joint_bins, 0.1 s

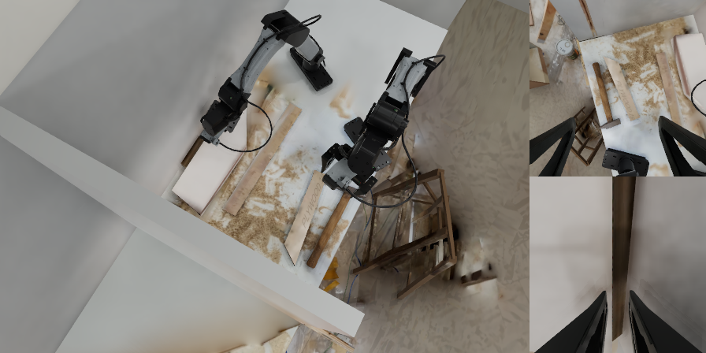R joints 15 116 84 -48 25 -20, 416 -144 62, 25 -37 -89, 49 -75 45, 28. L joints 29 77 97 -84 7 10, 252 294 317, 45 10 -88, 28 -96 3, 98. Camera 591 479 1394, -16 -26 -95, -86 51 0

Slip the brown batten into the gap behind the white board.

131 125 133 119 129 131 70 128 128 128 128 128 128 255
